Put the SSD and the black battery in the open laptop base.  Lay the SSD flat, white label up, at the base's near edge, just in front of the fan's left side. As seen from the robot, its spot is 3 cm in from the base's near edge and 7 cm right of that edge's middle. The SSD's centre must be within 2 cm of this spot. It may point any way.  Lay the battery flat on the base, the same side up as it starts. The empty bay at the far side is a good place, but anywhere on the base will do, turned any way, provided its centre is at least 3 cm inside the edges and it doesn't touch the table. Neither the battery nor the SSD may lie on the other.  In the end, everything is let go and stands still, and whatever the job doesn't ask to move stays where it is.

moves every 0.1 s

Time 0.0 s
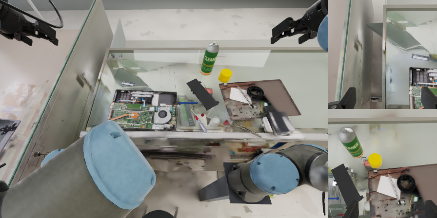C557 R598582374501588548600500498087 L391581376499589546600501500087

L507512506499495499500
L513523511497489497500
L523541520495482495494
L527548523493478493494
L532556527493475493491
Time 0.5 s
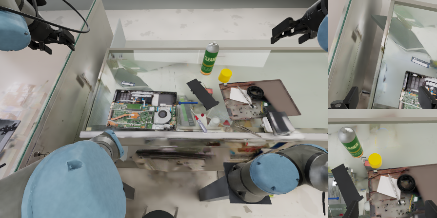C557 R598582374501588548600500498087 L399595383495591540597495523082

L532557527493474492500
L533558528493473493493
L533558527492474492500
L533557527492474493493
L533558527492474492500
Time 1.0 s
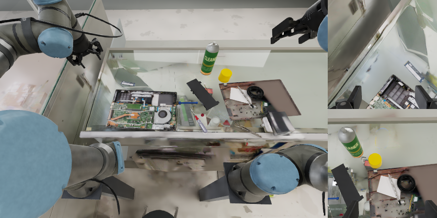C557 R598582374501588548600500498087 L413621395492596527579490561073

L533558528493474493493
L533557528493474493500
L533557528493474493493
L533556528492473493500
L532555527493474493493
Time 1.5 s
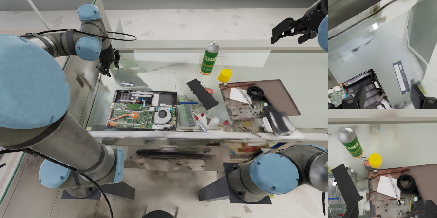C557 R598582374501588548600500498087 L426644406495599514550491586064

L532553527493475493500
L526544522495480494495
L522535518496484495500
L511519509498492497500
L506508504499497499500
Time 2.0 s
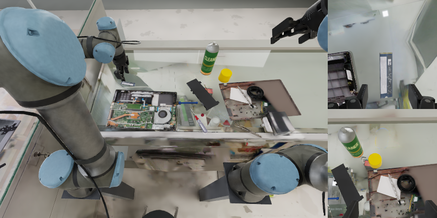C557 R598582374501588548600500498087 L437662415500600505522495598059

L500500501
hold
hold
hold
L500512500
L500524500
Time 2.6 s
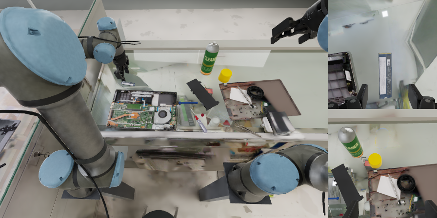C557 R598582374501588548600500498087 L437663416500600505522495597059

L500531499
L500528500
L500523500
L500520500
L500513499
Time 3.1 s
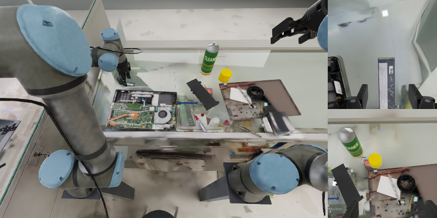C557 R598582374501588548600500498087 L437675416500600505522495597059

L500509499
L500504499
L500503499
hold
hold
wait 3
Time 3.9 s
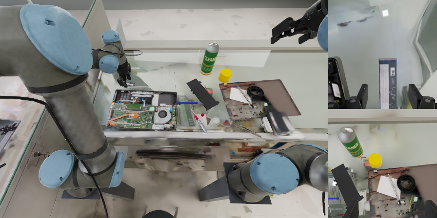C557 R598582374501588548600500498087 L437677416500600505522495597059

L500500500500499500465
L500500500500499500465
L500500500500499500466
L500500500500500500483
hold
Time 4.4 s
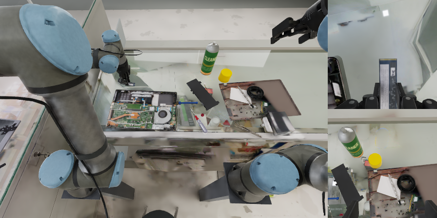C557 R598582374501588548600500498087 L437676415500600505521495598024

L500498499
hold
L500497499
hold
hold
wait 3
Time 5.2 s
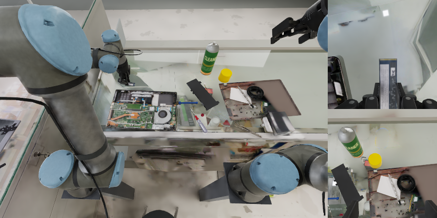C557 R598582374501588548600500498087 L437676415500600505521495598024

R492512503498498500500 L500490500500500500476
R485524506496495500500 L500480499500500500476
R473542510492491499500 L505468492500499500477
R467550512491489499500 L510464484
R461558514489488499500 L523474465500497500490
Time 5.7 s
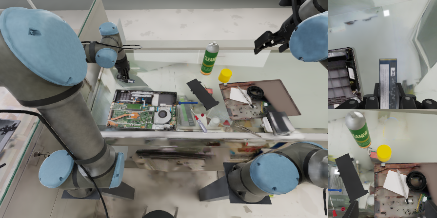C557 R589596377497592539600499509087 L439665411500600505520495598023

R461559514490488499500 L531487450
R461560515489488499500 L537499438500496499490
R462560514489488499500 L537499439500497499490
R462560514489488499500 L537501439500496499490
R461560514489488499500 L538500439500497500490
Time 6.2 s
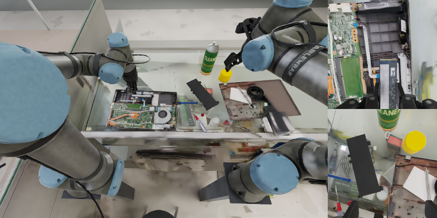C557 R572623383493597523596500527087 L455664385501600505515495599023

R461559514490488499500 L537501439500497500490
R461560514489488499500 L537500438500497500490
R463558513490488499500 L537501439500497500490
R464556513490488499500 L537500438500496500490
R470544511492490499500 L534503443500497500490
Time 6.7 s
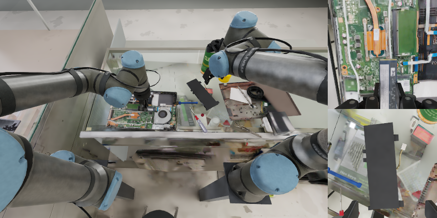C557 R555649389492600506590504544087 L472664358501600505509495599023

R476535509493492499500 L532505447500497500490
R487518505497496500500 L523508461
R494507503 L517508472
L507505487
L504503494
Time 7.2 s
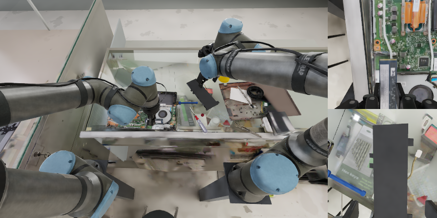C557 R551655391493600501587506548087 L481666344500600505507495600023

hold
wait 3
R500511501 L499511499
R500523502 L499522498
R500538502 L499527498
R501544502 L499523500
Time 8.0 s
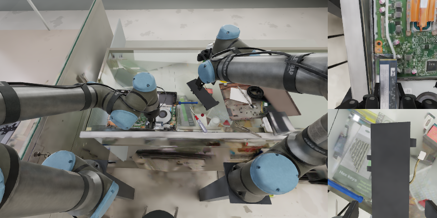C557 R550663392492600501587506549087 L481673343500600505507495600023

R501541502 L500516501
R501533502 L500512501
R500523501 L500506500
R501520500 L499502500
R501512500
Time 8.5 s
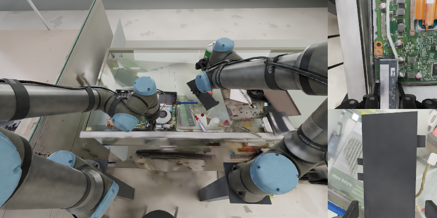C557 R550675392492600501587506549087 L481677343500600505508495600023

R501506499
hold
hold
R500503500 L500500500500500500518
R500506500 L500500500500500500518
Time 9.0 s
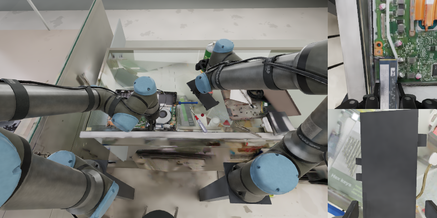C557 R550676392492600501587506549087 L481677343500600505508495600023

R500507500 L500500500500500500518
R500507499 L500500500500500500510
R498504499 L500487500500500500517
R497503498 L499474499500500500517
R497502499500500498500 L490454501501500500540
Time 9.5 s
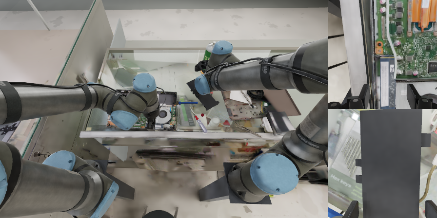C557 R550678392492600501587506549087 L480671343500600504508496600056

R499503499502500496500 L481445503501500500533
R501504500503500493500 L461446508501500500530
R501504500504500493500 L449455512500500499517
R500502501502500495495 L437465514500500499505
R500501500501500498495 L435469515
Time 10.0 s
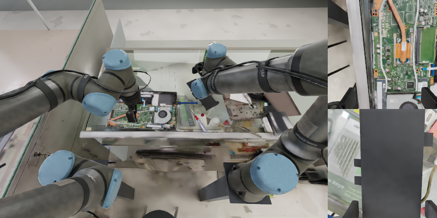C557 R550680392501600505587497549086 L460651347501600505508495600088

R500500501500500500495 L433471515
L433471515
L434470515
L434470516
L436472515
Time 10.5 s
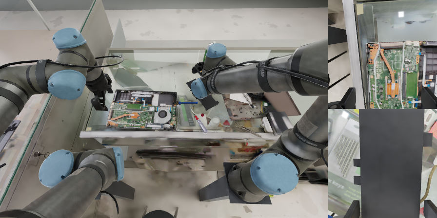C557 R550680392500600505587497549085 L430638353501600505508495600088

L437472515
L449478512
L460482510
L480492505
L491496503
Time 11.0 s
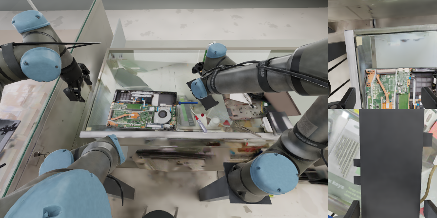C557 R550680392500600505587497549085 L411630357501600505508495600088

hold
hold
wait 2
R500490499500500500460
R499480499500500500460
R495463499500495500460
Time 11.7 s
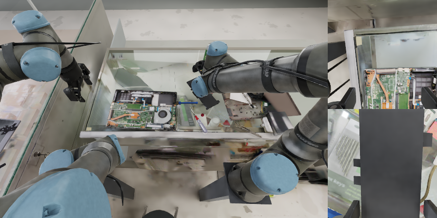C557 R550677392501600505587497549085 L411630357501600505508495600088

R490455500500489500490
R471454499500481499490
R454460498500477499490
R436477496501475499490
R431489495501476499490
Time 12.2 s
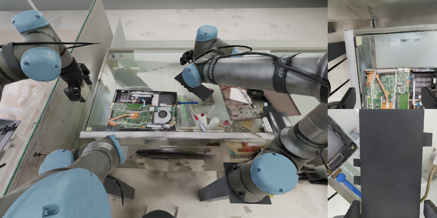C557 R533660391500600505568496573085 L411630357501600505508495600088

R427500494500478499490
R426500495500478499490
R426501495500478499490
R426501494500477499490
R426501495500478498490
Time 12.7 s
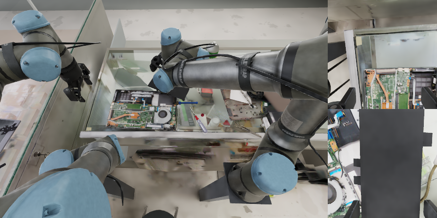C557 R503660388500600505543495590085 L411630357501600505508495600088

R427501494500478499490
R432507495500479499490
R438513495500479499490
R455517496500484499490
R469516497500489499490
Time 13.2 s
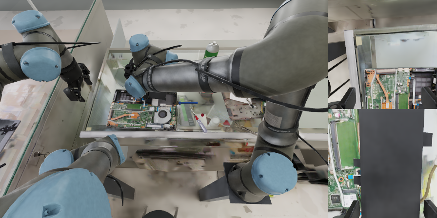C557 R473665386500600505510495599085 L411630357501600505508495600088

R487510499500495500490
R494504500
R500499500
hold
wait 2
R500510500
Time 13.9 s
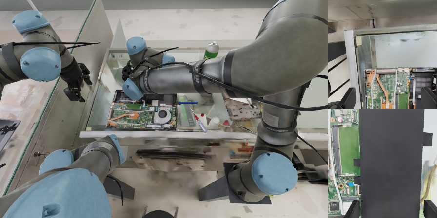C557 R470667386500600505507495600085 L411630357501600505508495600088

R500520501
R500526501
R500523501
R500517501
R500513501
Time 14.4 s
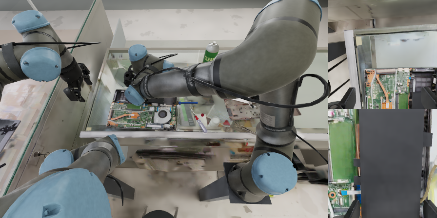C557 R470675386500600505507495600085 L411630357501600505508495600088

R501507501
R501504500
hold
hold
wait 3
R500501500500500500514
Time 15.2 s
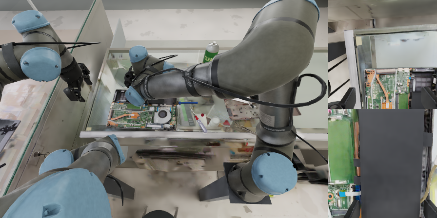C557 R470677386500600505507495600085 L411630357501600505508495600088

hold
hold
hold
R500489499
R500478499
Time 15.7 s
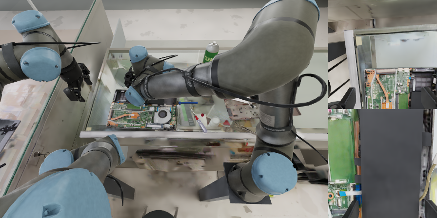C557 R471677386500600505507495600087 L411630357501600505508495600088

R504457495
R508446492
R520440483
R528442479
R533447475
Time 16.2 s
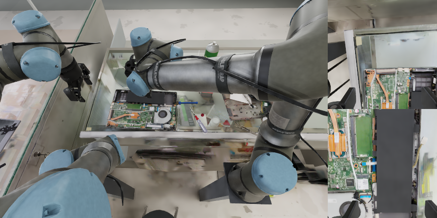C557 R478653380500600505507495600087 L411630357501600505508495600088

R532451477
R525463481
R519472486
R509486493
R504493497
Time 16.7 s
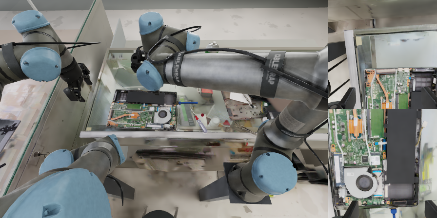C557 R487640373500600505507495600087 L411630357501600505508495600088

hold
hold
hold
hold
hold
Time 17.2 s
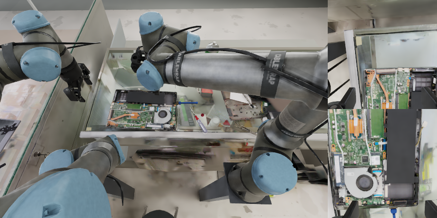C557 R488639373500600505507495600087 L411630357501600505508495600088

hold
hold
hold
hold
hold
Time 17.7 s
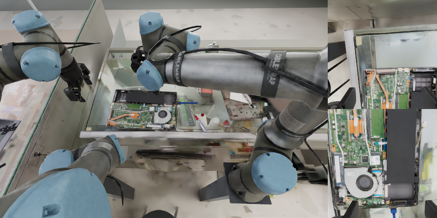C557 R487639373500600505507495600087 L411630357501600505508495600088

hold
hold
hold
hold
hold
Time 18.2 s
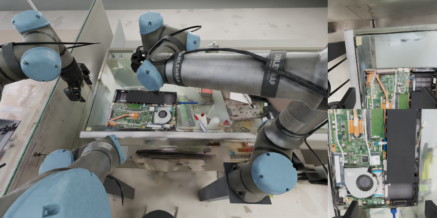C557 R488639373500600505507495600087 L411630357501600505508495600088

done
